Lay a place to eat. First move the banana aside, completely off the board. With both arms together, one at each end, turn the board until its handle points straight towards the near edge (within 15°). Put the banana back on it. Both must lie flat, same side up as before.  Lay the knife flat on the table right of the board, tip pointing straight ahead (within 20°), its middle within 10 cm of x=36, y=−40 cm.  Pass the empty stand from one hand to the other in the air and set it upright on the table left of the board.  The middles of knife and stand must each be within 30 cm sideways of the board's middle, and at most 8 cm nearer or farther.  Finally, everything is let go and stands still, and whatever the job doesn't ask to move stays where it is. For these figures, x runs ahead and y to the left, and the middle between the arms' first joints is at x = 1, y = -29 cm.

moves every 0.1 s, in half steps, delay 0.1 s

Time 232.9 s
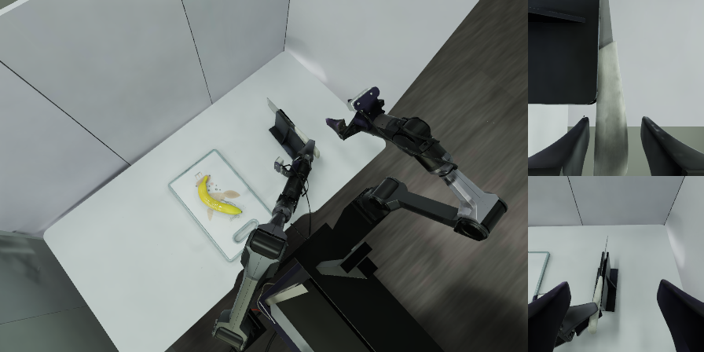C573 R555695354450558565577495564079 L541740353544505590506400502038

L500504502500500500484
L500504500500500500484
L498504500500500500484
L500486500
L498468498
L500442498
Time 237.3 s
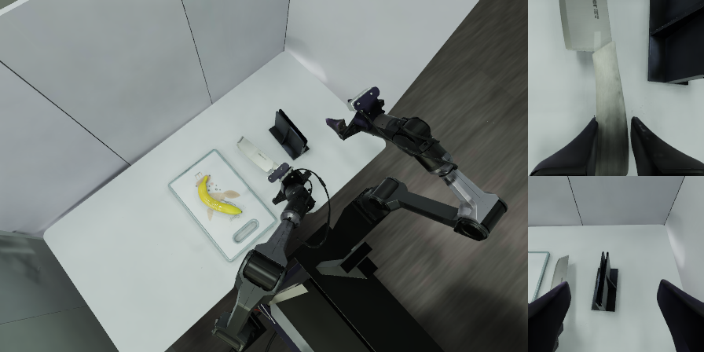C573 R555695354450558565577495564079 L526761330487590542578483561029

L481544496491496526490
L481540498494496520490
L484540501495496517490
L485538499495496515490
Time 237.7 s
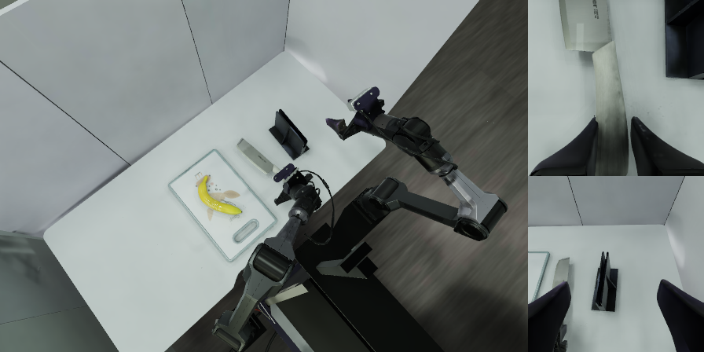C573 R555695354450558565577495564079 L525768329476590538579495561029

L485530499496494513490
L485526499498494511490
L486524501498496509490
L486526501498496509490
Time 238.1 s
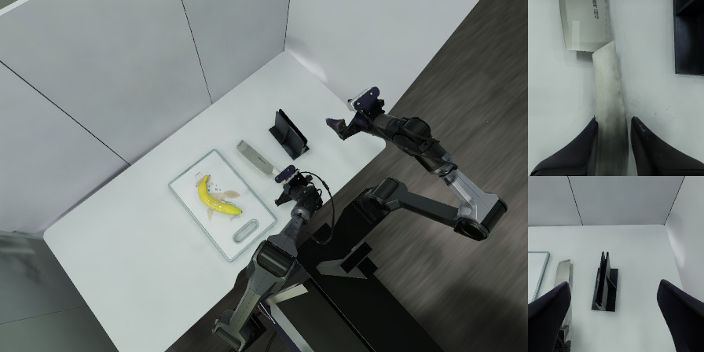C573 R555695354450558565577495564079 L525772329473589536579499561029

L486526501500496508490
L486524501499496506490
L488518500499498506520
L490514500499498506520
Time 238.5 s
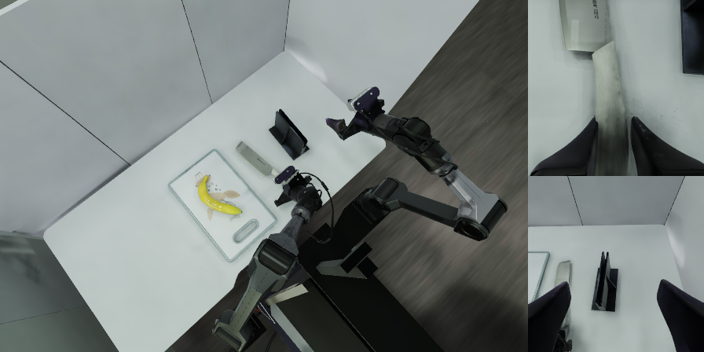C573 R555695354450558565577495564079 L525774329472589536579500562031

L488514500499498506515
L489514498499498504500
L489514498
L489514498497496505500
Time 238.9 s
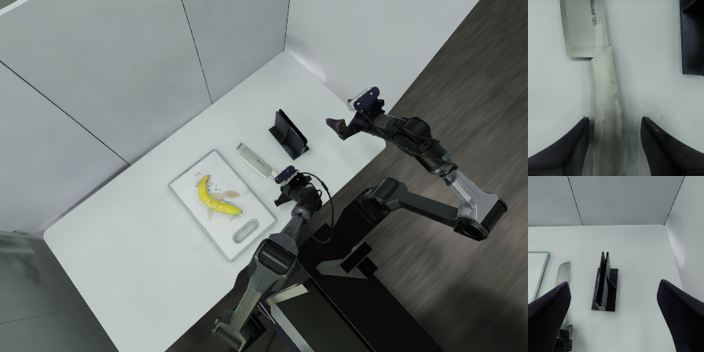C573 R555695354450558565577495564079 L524774329471589536579500562048

L489514496497496505500
L491510498
L493508497
L493506497
